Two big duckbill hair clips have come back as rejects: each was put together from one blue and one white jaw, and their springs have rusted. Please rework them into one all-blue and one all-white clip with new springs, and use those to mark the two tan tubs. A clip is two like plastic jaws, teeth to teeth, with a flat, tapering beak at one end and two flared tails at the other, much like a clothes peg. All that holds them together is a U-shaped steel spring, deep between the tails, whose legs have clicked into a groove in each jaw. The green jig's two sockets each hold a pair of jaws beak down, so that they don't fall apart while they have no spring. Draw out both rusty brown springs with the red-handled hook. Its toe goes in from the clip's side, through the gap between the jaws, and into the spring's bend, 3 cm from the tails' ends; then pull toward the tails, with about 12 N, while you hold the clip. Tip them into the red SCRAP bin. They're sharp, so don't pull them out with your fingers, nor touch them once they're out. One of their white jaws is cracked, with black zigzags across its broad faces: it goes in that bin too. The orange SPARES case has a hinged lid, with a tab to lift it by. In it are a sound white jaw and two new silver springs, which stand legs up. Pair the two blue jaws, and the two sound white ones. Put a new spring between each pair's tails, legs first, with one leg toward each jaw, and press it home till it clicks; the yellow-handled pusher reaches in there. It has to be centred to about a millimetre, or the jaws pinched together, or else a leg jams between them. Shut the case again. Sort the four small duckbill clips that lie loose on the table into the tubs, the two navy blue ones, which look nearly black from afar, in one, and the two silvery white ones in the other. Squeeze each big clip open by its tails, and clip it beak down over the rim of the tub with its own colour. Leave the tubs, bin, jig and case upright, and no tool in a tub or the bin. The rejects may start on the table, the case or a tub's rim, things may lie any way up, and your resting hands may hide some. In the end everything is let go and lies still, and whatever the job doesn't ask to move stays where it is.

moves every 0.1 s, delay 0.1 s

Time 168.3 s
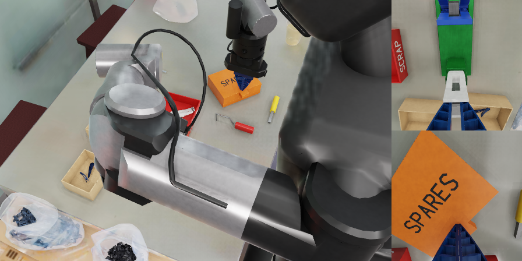C556 R537725437499600500593500462000e591619450 L468706377500600500472500404009e479610318

L499509498
L499508499
L498508499
L499506499
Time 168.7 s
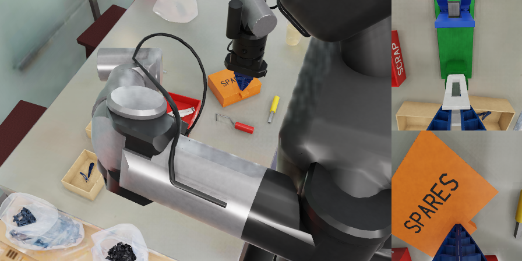C556 R537725437499600500593500462000e591619450 L468709377500600500472500404009e480612318

L500503498
L500503498
L500503498
L500503498
L500503498
L500503498
L500503498
L500504498
L500505498
L500505498
L500505498
L500500500
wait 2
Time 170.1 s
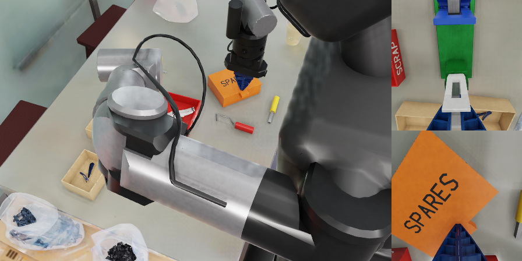C556 R537725437499600500593500462000e591618450 L468709377500600500472500404009e480612319

hold
R499488501 L500500500500500500514
R497474502500499500500 L500500500500500500510
R488477506502495501528 L500486500500501500507
R482488508504493501528 L501471499
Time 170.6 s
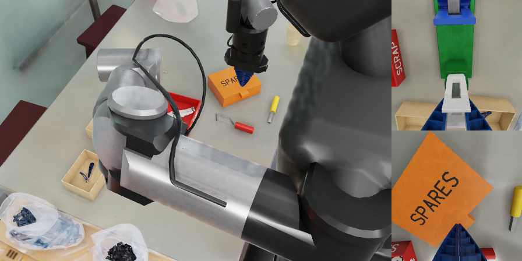C556 R536719438500600501594500465009e590616451 L469708377500600499471499404018e480611318

R483495506503495501519 L499470501
R477496509503492502500 L503483499502508500527
R471497513505488502500 L508492496502515499527
R466496514505487502500 L510495495502518499516
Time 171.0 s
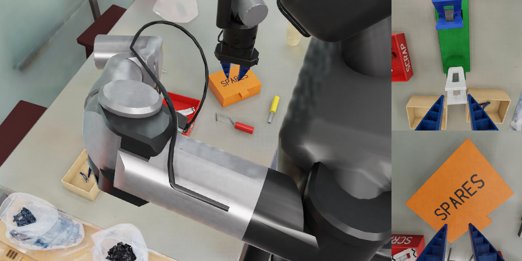C556 R528717442498600505597503475028e587618451 L470700376500600501464501407036e478606315

R466496513505487502500 L510495496502519499500
R466496514506488503500 L510496496502520499500
R467496513506488503500 L510497496503519499500
R467497514506487502500 L510499495503519499500
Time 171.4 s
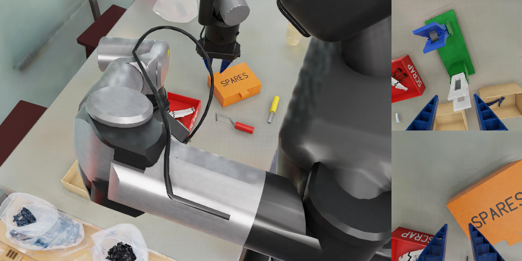C556 R515716448493599513600508495028e579623450 L474698374502600503439504421045e476604311

R467497514506486502500 L510499495503519500500
R467498513506485503500 L510500496504519500500
R467499513506484503500 L511500496504519500500e495506485
R469502513507484503500 L510500496504518500500e495508485
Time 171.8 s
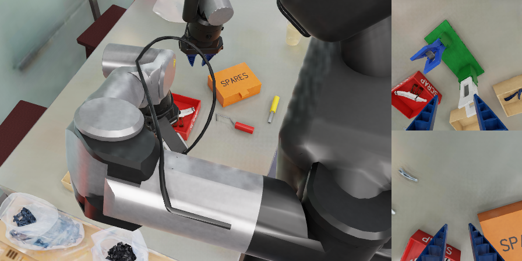C556 R500715454485597520597510522028e571626449 L479698372504600508417507445045e474604305

R470503513507484503500 L511500496504519500500
R474505510507483502500 L510500497505519501500
R476505510508483503500 L511500497505518502500
R481508508507483503500 L510500497505518502500
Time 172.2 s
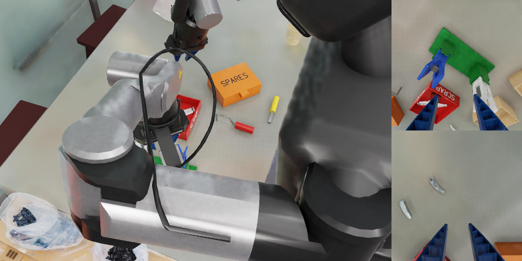C556 R489716459476594525589511544028e567628447 L483698371505599512406509467045e472605300

R485510507507483502500 L510500496505519502500
R488512506507483502500 L509500495505518502500
R490513505507483502500 L510501496505518503500
R494514505507485502500 L509501496504517503500e498507488
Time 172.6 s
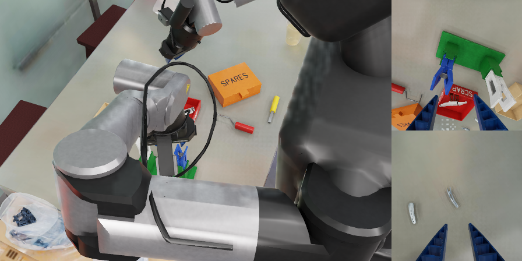C556 R482720462465590528574508567028e566630446 L487698370506598518400507495045e471605295

R495512503506487502500 L508501496504514502500e498508489
R497510502504489501500 L505500498504511502500
R499506501502495500500 L502500499502506501500
R500505502502496500500 L502500499501504501500
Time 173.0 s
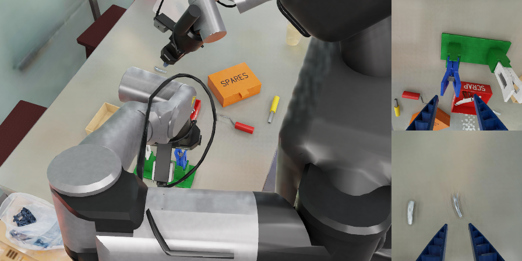C556 R480724463458586528560504580028e566632446 L490698369507597522401503515045e470607292

R498506501502494501500 L502501499502506501500
R498507502502494501500 L503501499502507502500
R499506502502495500500 L502501498502506502500
R498506502503494500500 L503500498502507501500
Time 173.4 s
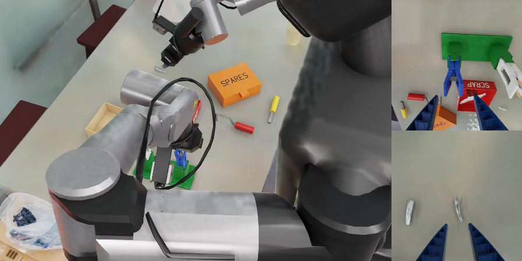C556 R478726464454585527553502585028e567633445 L492698368507597524403501524045e470607290

R498505501502495501500 L501501498501505501500
R500503500
R502502501
hold
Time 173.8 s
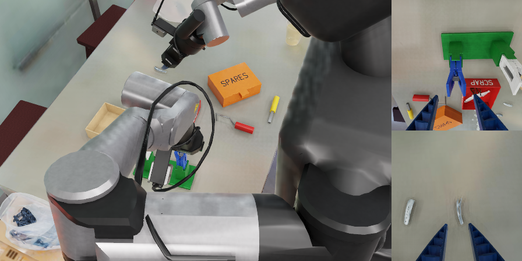C556 R477726464452584526549501587028e566633445 L492698368507597525404500528045e470607290

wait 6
R496509504501495499500
R493516507501490499500
R493513506500493500500
R494508505 L500506502
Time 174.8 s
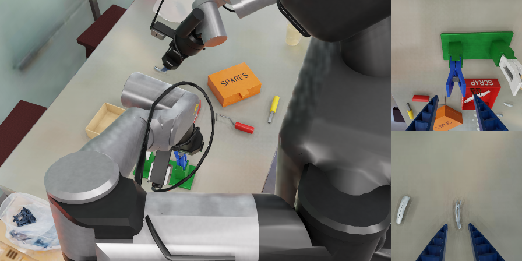C556 R476731466451584523542500591028e564634444 L492698368507597525404500528045e470607290

R493507502 L501511503
R494506500 L501512502
R495505500 L501509502
R495504500 L500507502
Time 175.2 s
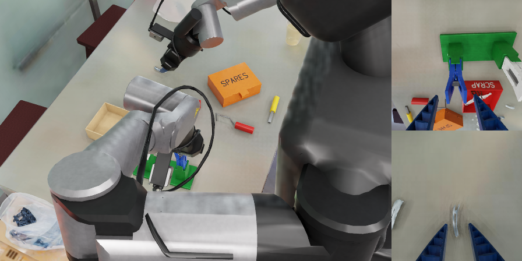C556 R475734468451584522541500591028e561636442 L492702369507597525404500529045e470610291

R495503499500499500500 L500506502
R496502499 L500506502
R496502499 L501506502500500499500
R496503499 L501506502
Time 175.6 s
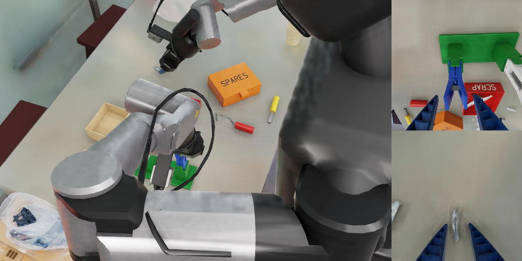C556 R474735468451584522540499592028e560637441 L493704370507597525404500529045e471611292

R496502499 L500504501
R498501499500500500473 L500502500500500500480
R498499499500500500473 L500501500500500500480
R498499498500499500486 L500500500500500500488
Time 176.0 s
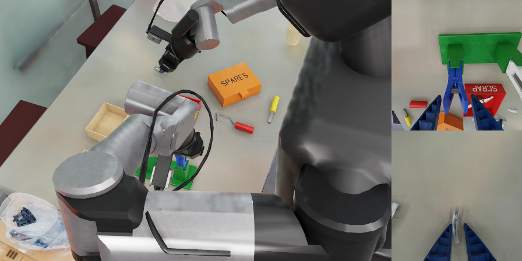C556 R473736468451584522540499592012e559638441 L493705370508596525404500529032e471612292

R498499498500499500493
R498499499500500501493
R498499499500500501493
hold
